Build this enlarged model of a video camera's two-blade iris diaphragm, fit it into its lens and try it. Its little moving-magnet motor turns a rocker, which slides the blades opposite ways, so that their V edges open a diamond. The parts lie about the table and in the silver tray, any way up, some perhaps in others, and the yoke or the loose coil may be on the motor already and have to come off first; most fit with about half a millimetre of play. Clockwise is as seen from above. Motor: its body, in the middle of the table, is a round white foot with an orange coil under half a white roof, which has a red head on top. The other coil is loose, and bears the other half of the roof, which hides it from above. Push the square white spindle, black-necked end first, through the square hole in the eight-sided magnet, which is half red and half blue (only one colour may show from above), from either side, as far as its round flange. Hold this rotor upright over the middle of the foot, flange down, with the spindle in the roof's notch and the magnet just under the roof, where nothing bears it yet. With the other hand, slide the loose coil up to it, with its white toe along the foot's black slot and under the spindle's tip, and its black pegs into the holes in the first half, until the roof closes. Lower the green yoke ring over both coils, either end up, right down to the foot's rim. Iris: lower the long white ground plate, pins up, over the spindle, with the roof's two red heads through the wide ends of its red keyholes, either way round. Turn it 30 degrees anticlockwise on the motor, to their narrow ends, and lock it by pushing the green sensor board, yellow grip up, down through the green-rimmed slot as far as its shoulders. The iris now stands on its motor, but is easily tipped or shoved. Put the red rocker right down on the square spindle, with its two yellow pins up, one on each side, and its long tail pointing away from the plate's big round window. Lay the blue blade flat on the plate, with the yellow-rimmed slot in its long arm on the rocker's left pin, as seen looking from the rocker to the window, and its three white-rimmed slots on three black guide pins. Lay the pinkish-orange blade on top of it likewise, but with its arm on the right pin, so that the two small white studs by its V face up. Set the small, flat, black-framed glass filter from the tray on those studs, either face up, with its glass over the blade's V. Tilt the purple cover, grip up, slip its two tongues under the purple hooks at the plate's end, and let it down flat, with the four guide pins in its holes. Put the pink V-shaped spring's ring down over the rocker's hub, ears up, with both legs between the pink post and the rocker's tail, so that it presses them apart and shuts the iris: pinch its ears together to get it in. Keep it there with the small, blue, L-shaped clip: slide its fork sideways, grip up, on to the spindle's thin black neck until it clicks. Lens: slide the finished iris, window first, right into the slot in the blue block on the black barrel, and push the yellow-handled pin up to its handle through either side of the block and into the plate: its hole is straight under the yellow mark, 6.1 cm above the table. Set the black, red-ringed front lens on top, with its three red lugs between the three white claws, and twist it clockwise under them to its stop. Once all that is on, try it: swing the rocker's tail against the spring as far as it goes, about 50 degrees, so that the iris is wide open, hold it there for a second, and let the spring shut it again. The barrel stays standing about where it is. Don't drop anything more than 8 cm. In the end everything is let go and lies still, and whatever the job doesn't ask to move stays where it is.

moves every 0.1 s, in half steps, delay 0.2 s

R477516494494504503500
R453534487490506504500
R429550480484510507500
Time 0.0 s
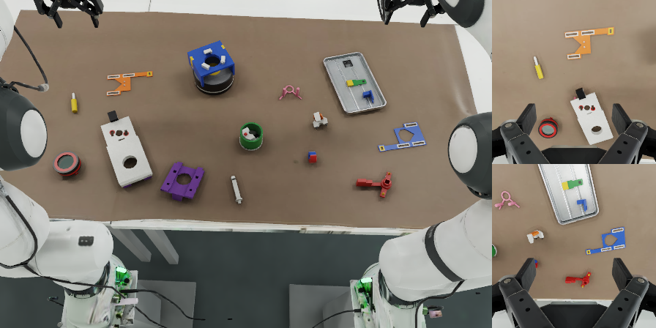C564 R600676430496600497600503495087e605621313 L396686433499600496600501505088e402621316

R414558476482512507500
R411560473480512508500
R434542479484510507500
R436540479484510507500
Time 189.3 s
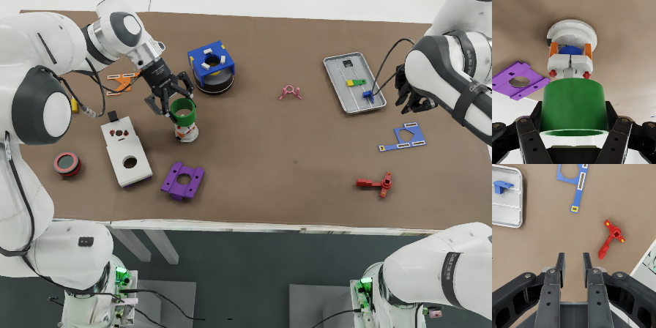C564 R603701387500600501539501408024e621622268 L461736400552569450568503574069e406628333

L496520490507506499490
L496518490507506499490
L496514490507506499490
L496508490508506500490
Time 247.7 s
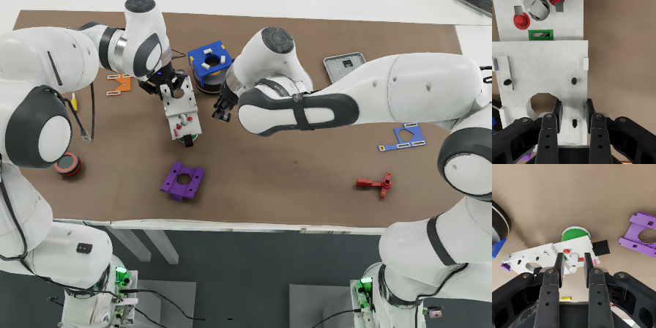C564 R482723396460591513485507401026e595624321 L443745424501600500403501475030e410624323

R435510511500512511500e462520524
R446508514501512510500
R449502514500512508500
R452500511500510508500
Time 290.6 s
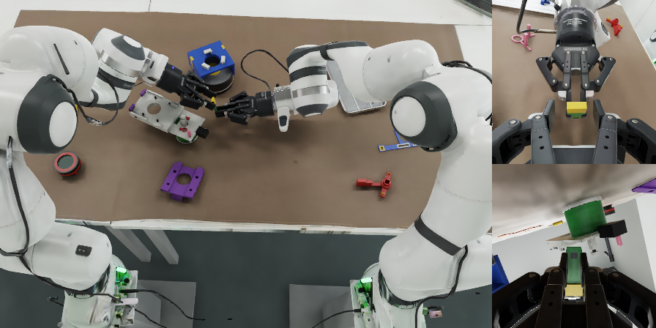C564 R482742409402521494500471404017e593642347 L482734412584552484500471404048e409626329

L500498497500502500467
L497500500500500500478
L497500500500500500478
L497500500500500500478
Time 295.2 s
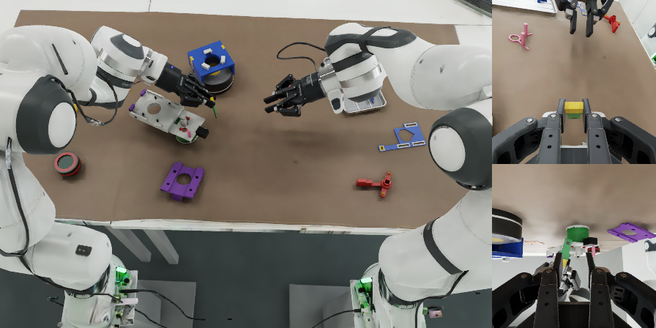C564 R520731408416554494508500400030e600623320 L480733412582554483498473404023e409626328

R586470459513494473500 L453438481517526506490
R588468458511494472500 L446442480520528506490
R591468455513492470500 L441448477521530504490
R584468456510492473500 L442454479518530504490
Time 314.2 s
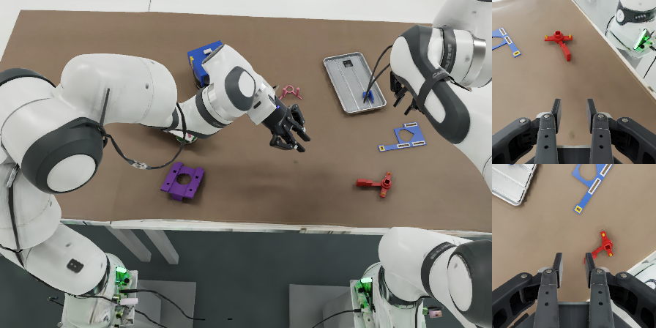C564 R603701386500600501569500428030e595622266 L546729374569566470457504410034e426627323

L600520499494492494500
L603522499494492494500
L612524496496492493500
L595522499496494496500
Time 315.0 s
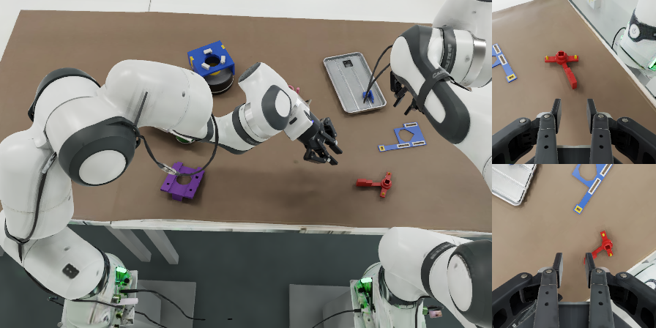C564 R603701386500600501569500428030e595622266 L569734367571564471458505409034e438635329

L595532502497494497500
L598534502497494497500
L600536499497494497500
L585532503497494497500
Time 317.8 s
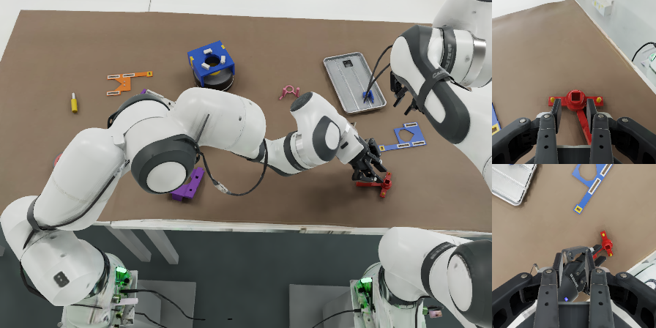C564 R603701386500600501569500428030e595622266 L602748361573562473461505408034e460658335

L494498497
L494498500
L494498500
L494498500
L494498500
L494498500
L501504496
L509510494
L516514493
L520518492
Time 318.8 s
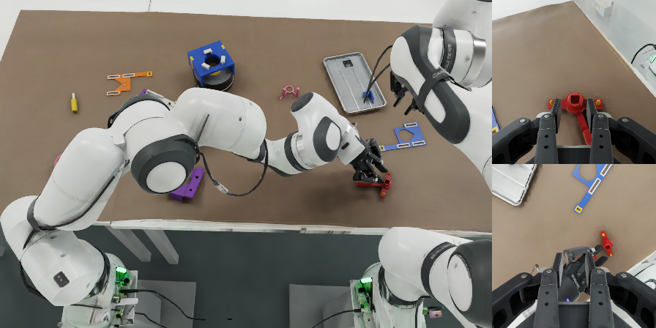C564 R603701386500600501569500428030e595622266 L603747360574562473461505408034e460658335

L523520492
L527520493
L530520496
L527516499
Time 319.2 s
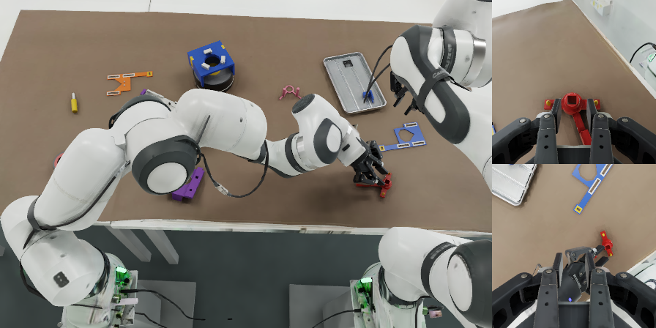C564 R603701386500600501569500428030e595622266 L603748359573562472461505408034e460659335

L528518500
L528518500
L525516500
L523514500
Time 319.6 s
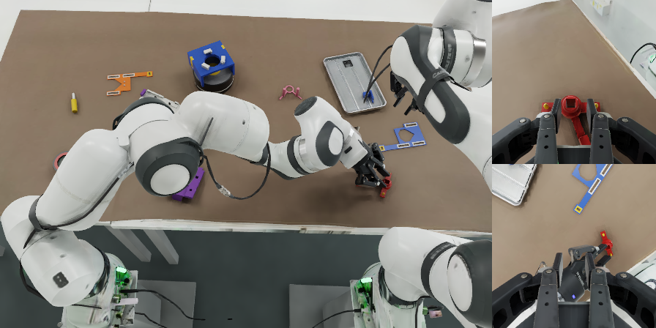C564 R603701386500600501569500428030e595622266 L605750358573562472461504408034e462660335

L520512503
L517510503
L514508503
L510508504
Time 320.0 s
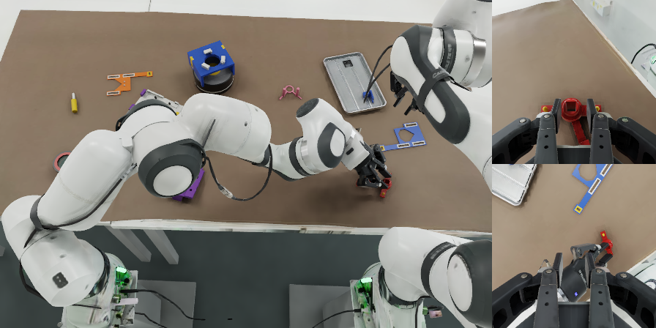C564 R603701386500600501569500428030e595622266 L606750357573562472461505408034e463662335

L506504503
hold
hold
L497498500
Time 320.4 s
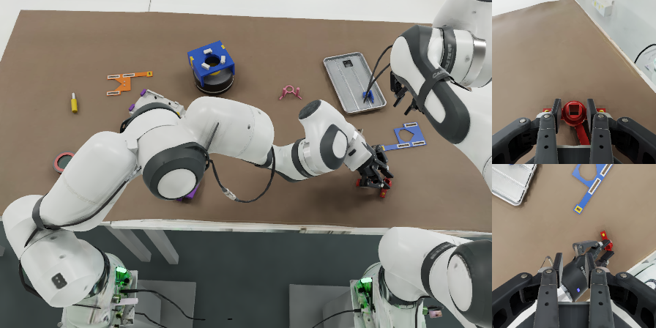C564 R603701386500600501569500428030e595622266 L608752358574562472461505408034e464664335

L496498499
L496498499
L496498499
L496498499
L496498499
L496498499
L496498499
L496498499499500501466
L496498499499500501466
L496498499499500501467
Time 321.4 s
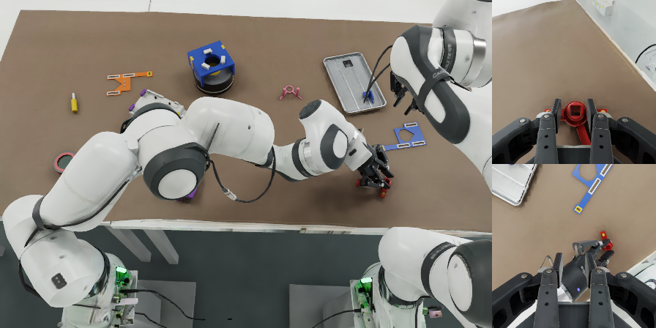C564 R603701386500600501569500428030e595622266 L608752358574562473461505408033e464664335

L496498499499502501480
L496498499500502500480
L497498497500502500480
L497500497
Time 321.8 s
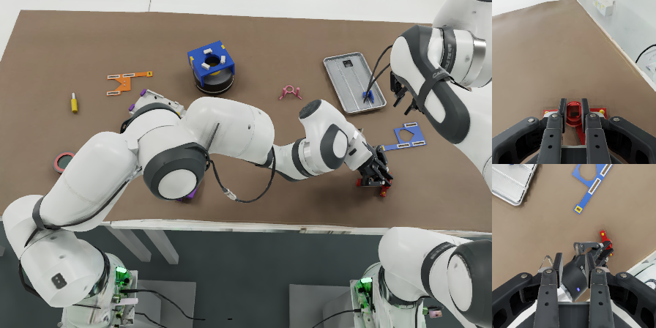C564 R603701386500600501569500428030e595622266 L608752358574562473462505408020e464664335

L496500496
L497500497
hold
hold
hold
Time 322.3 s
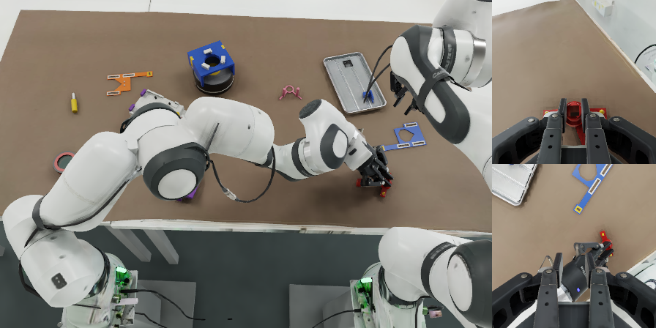C564 R603701386500600501569500428030e595622266 L608751358573562472461505408020e464664334

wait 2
L499482501499500501490
L499464501499498501490
L479452507491488514490
L460448511484478524490
L439454513482470532490
L428462513482468535490
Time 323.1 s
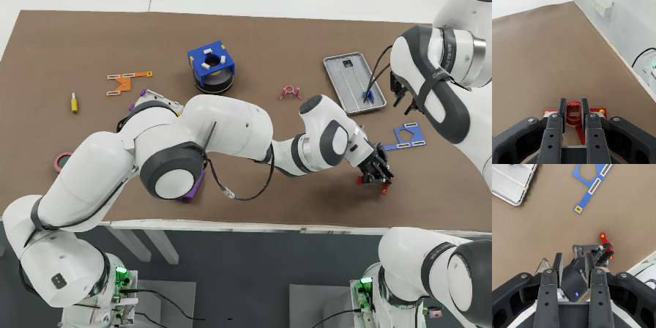C564 R603701386500600501569500428030e595622266 L607747359572563472463501407020e463661333

L419470513480464537490
L417476512482464535490
L417480512482462535490
L419482513483462534490
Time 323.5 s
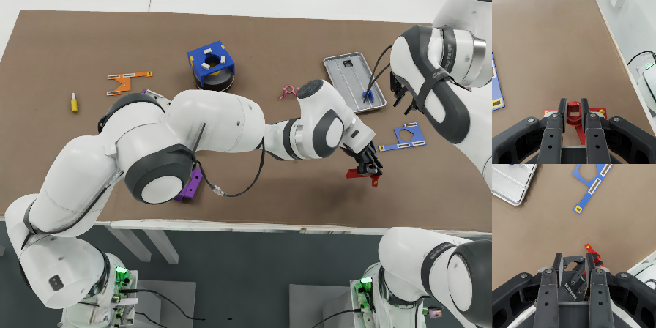C564 R603701386500600501569500428030e595622266 L596741362565573476480486403020e458651329

L421482511484460532490
L422482510487460532490
L424482508487458532490
L425480507489458531490
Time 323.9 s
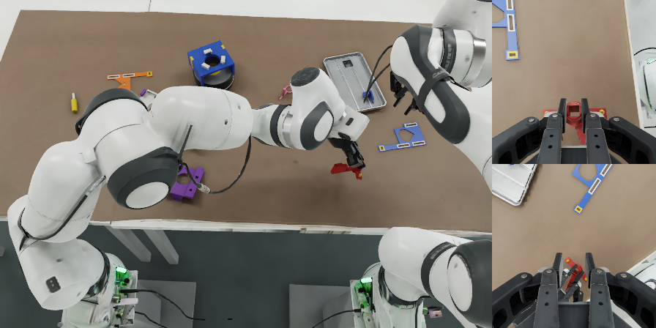C564 R603701386500600501569500428030e595622266 L583739366555581481502476403020e453643324

L426478508489456528490
L428478510491456528490
L428480510493456527490
L428480510493456527490
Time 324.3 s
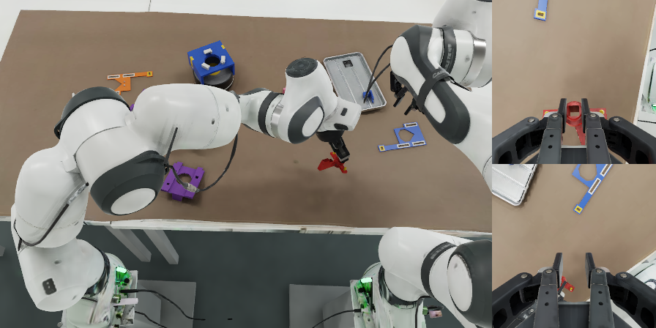C564 R603701386500600501569500428030e595622266 L571736370544589486528472408020e448637319

L429480508494456525490
L431478510496456524490
L432478508499456524490
L432478508499454524490
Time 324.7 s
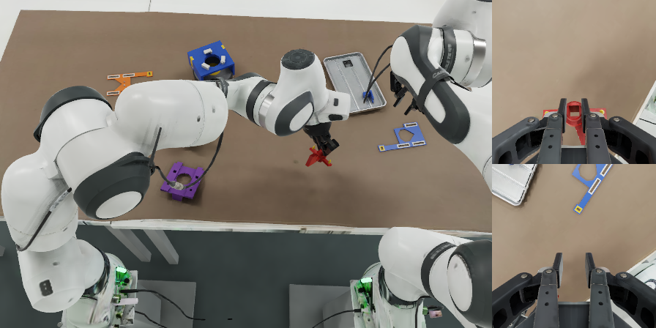C564 R603701386500600501569500428030e595622266 L557734374532594491553474419020e444633316

L435478508500454523490
L435478508503454523490
L436478510504454521490
L436478510506454520490
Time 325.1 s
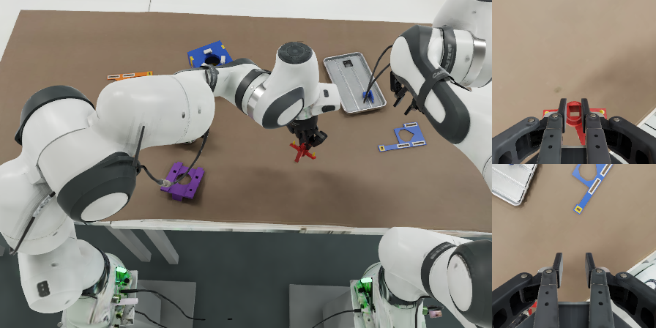C564 R603701386500600501569500428030e595622266 L544732377520598496574482435020e439629314

L436476510507454518490
L438476511508454520490
L439476510510454518490
L439476510511454517490
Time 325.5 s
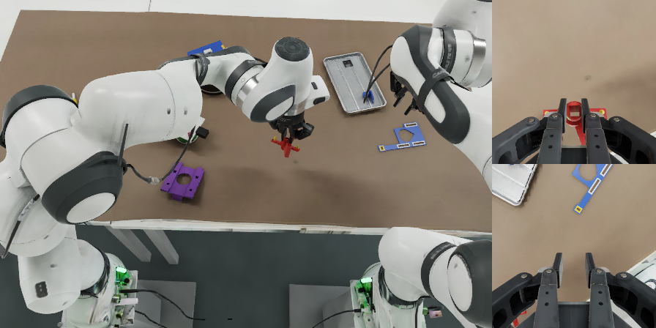C564 R603701386500600501569500428030e595622266 L532730381508600501589494455020e435627312

L441476511514454517490
L441478511516454516490
L441476511516456516490
L441478511517456514490
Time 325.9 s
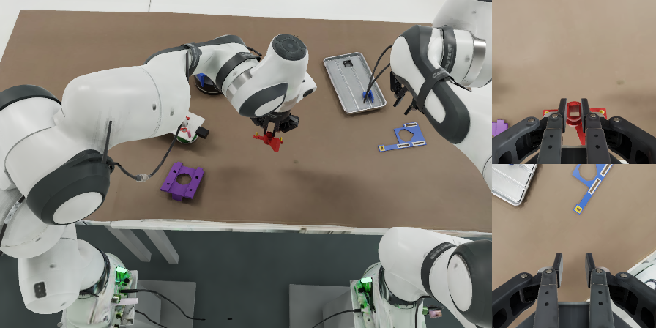C564 R603701386500600501569500428030e595622266 L519728384495600507598506479020e431625311

L442476513520456514490
L442478513521456513490
L442478513523456511490
L442478513523456511490
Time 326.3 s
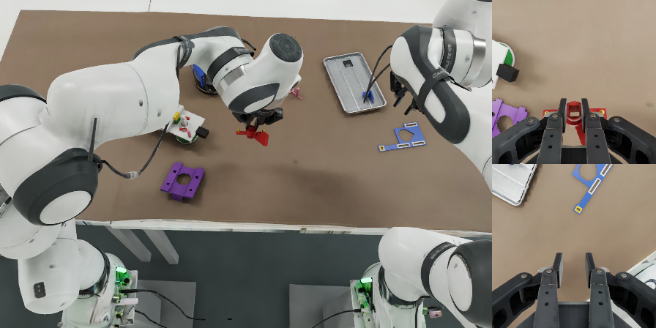C564 R603701386500600501569500428030e595622266 L506726388483598512598517504020e427623310

L442478513525458511490
L443478514525458511490
L443478514528460511490
L443478517530460510490
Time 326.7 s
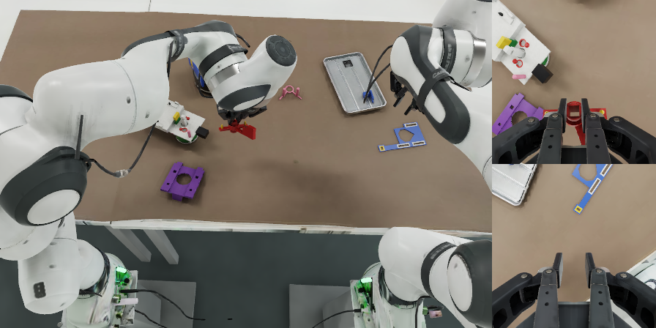C564 R603701386500600501569500428030e595622266 L494724391471594516592523530020e423622309

L443480517531460509490
L442480518531460509490
L441482520533462507490
L441484522534462509490
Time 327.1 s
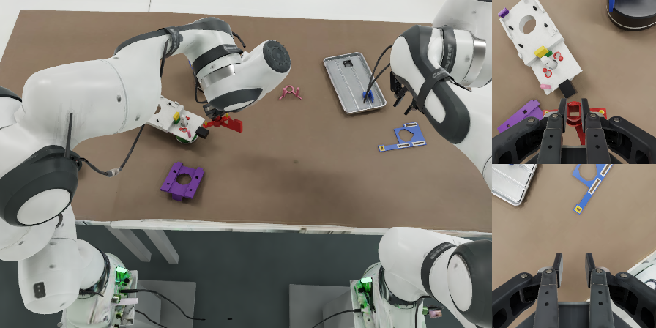C564 R603701386500600501569500428030e595622266 L481722394459589521581525554020e421621309

L441486522535464507490
L445488521535466507490
L466490514528476503490
L473494513524480501490
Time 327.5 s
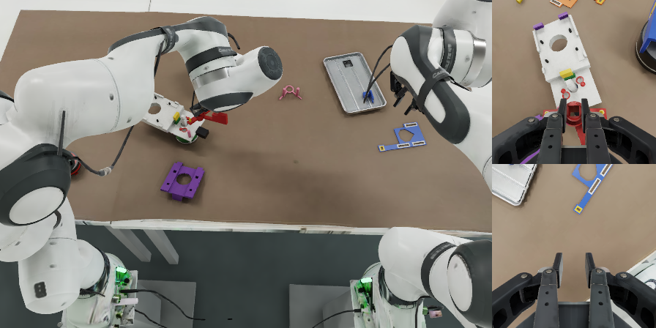C564 R603701386500600501569500428030e595622266 L469721397448582525566519573020e418621309

L479494513524484501490
L480496514523486500490
L484496513521488501490
L497494508516492499490
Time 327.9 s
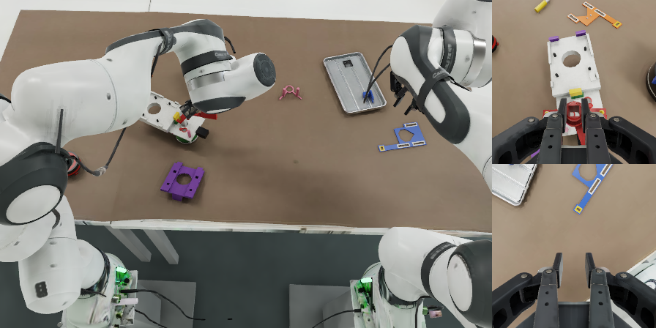C564 R603701386500600501569500428030e595622266 L461721399442577527555512583020e417621309

L504498507513494499490
L508500509513496499490
L508502509514496500490
L507506510514494500490
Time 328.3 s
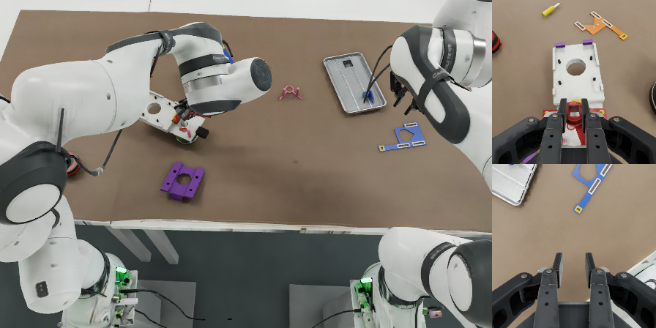C564 R603701386500600501569500428030e595622266 L457722400439574528549508587020e417621309

L508508511514494500490
L511508511514496500490
L516504513511498500490
L521502513508500500490
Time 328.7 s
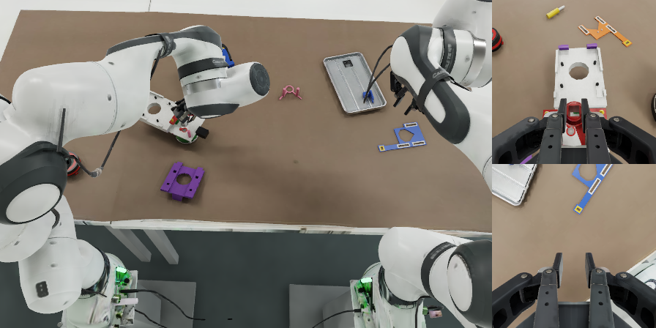C564 R603701386500600501569500428030e595622266 L455724399438573529545504589020e417621309

L524500513507502499490
L525500514506504500490
L525500514506504500490
L525500511504504499490
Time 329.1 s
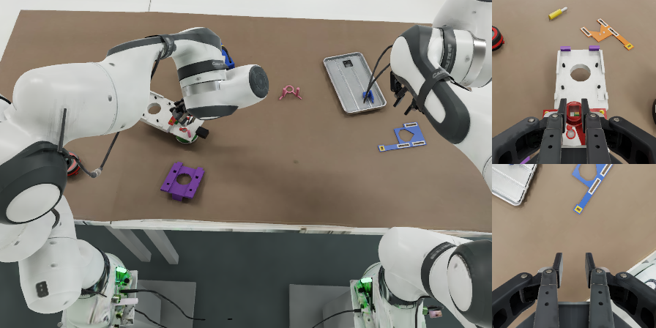C564 R603701386500600501569500428030e595622266 L454724399437572529544502590020e417621309

L524500510
L518500510
L510500507
L503500506
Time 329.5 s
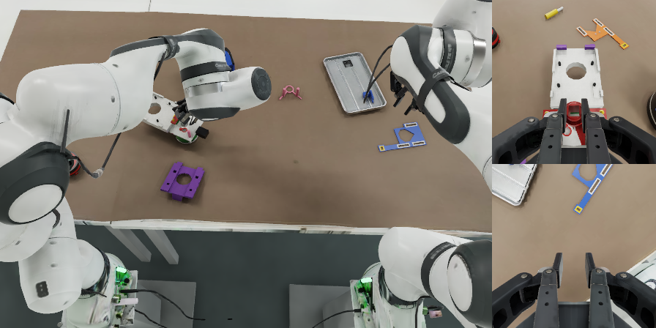C564 R603701386500600501569500428030e595622266 L456724400438572531545500589020e418621309

hold
hold
hold
hold
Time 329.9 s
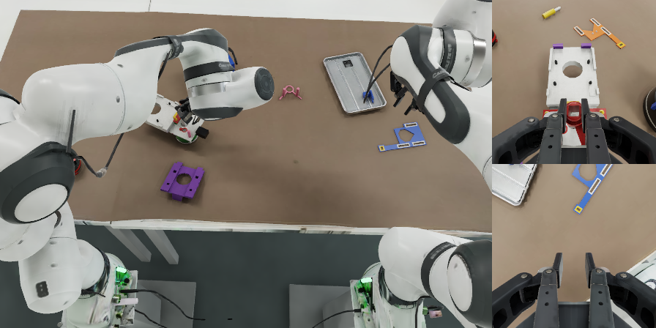C564 R603701386500600501569500428030e595622266 L457724401438571532545500589020e419621309

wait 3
L500506497497502500490
L500512497496504501490
L499514496496504501490
L499518496494504503490
L496520496494504503490
L496520496494502503490
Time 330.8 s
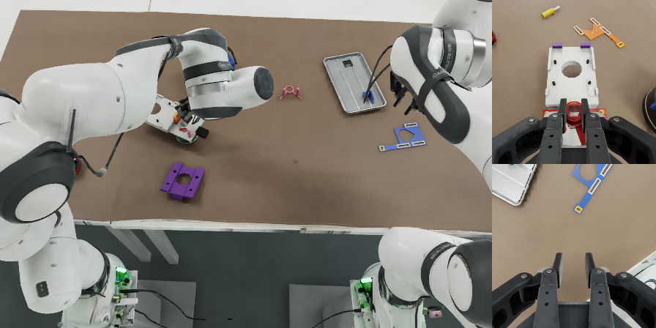C564 R603701386500600501569500428030e595622266 L458725401438572532546500589020e419621309

L496520496
L496518496
L499518496
L497518494
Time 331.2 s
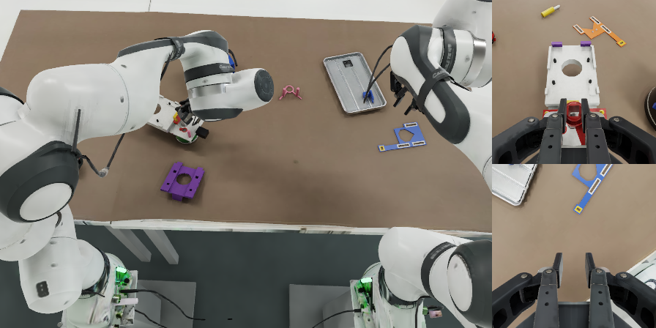C564 R603701386500600501569500428030e595622266 L458726402437571532546501589020e420622310

L497518494
L497518494
L497522494
L497524494
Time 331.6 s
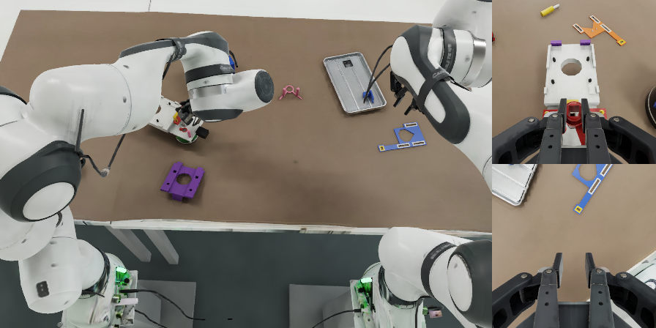C564 R603701386500600501569500428030e595622266 L458727402437571532546501589020e421622310

L497524494
L497524494
L497524494
L497524494
L497524494
L497524494
L497524494
L497524494
L497524494
L497524494
L497524494
L497524494
L497524494
L497518494
L497512494
L497506494
L497502494
L497496494
L497490494
L499490493
L497490492
L496490493
L496490493
L496490493
L496490493
L496490493
L496490493
L499490493
L499494493
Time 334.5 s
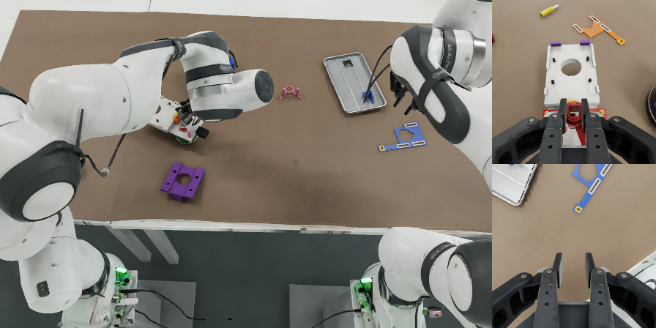C564 R603701386500600501569500428030e595622266 L458727402437571532547502588020e421622310

L500498494
L501502496
L501504496
L500504497
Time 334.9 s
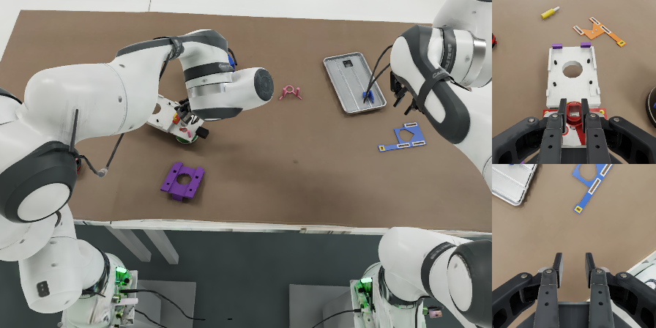C564 R603701386500600501569500428030e595622266 L457725401437571532547502588020e420621310

L501504499
hold
hold
hold
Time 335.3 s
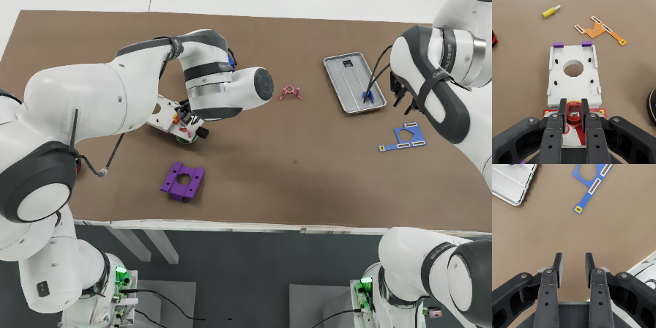C564 R603701386500600501569500428030e595622266 L457725401437572531547502588020e420621310

hold
L500506500
L500508500
L500512500
L500514500
L500516500
L500518500
L501520501
L501522501
L503522503
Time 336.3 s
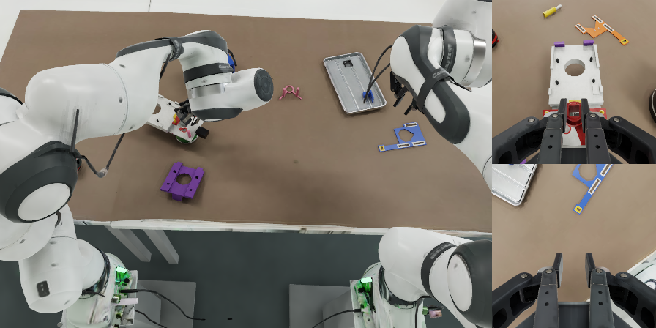C564 R603701386500600501569500428030e595622266 L457726400437571530546503589020e420621310

L503522503
L506524503
L506524503
L504524504
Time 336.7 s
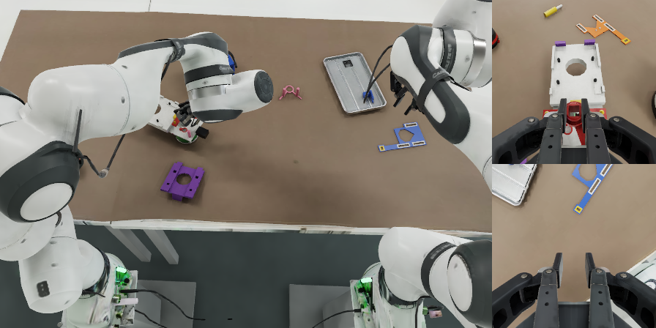C564 R603701386500600501569500428030e595622266 L457727400437571530546504588020e420622310

L504524504
L504524504
L504524504
L503524503
L503524503
L503524503
L503524503
L503524503
L503524503
L503524503
L503524503
L503524503
L503518503
L503512503
L503508503
L504502504
L504496504
L504490504
L504490504
L503490506
L503490506
L504490504
L504490504
L504490504
L504490504
L503492503
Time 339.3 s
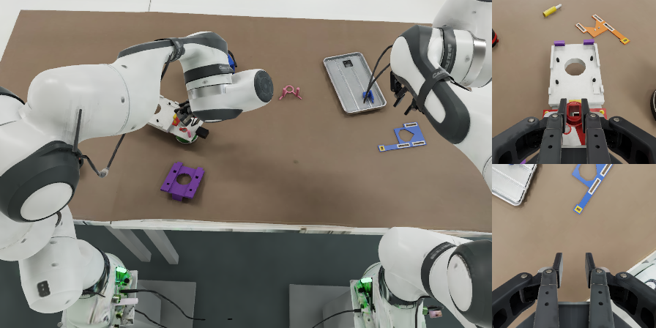C564 R603701386500600501569500428030e595622266 L457727401437571530546503588020e420622310

L500496500
hold
hold
hold
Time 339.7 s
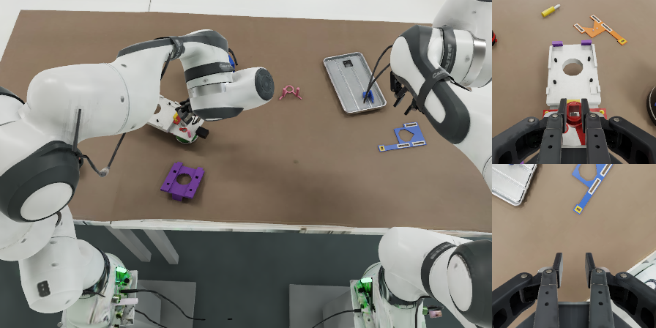C564 R603701386500600501569500428030e595622266 L457726401437572531546503589020e420622310

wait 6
L499504499
L499506499
L500508500
L501510501
L501512501
L503514503
L504516504
L506518506
L507520507
L507522507
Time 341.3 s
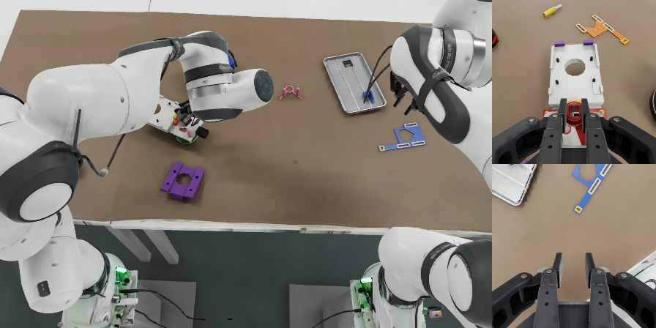C564 R603701386500600501569500428030e595622266 L457727400437571530546503589020e420622310

L508524509
L510526510
L510524510
L510524510
L510524510
L510524510
L510524510
L507524510
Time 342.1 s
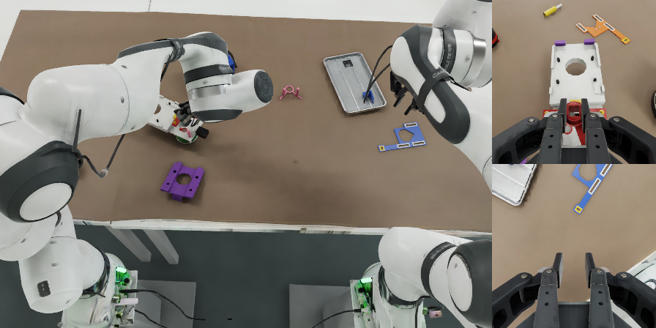C564 R603701386500600501569500428030e595622266 L457727400437571530547504588020e420622310

L508524509
L508524509
L507524507
L507524507
L507524507
L507524507
L507524507
L507518507
L506512506
L506506506
L504502504
L504496504
L503490503
L503490503
L503490503
L503490503
L501490504
L501490504
L501492504
L500494503
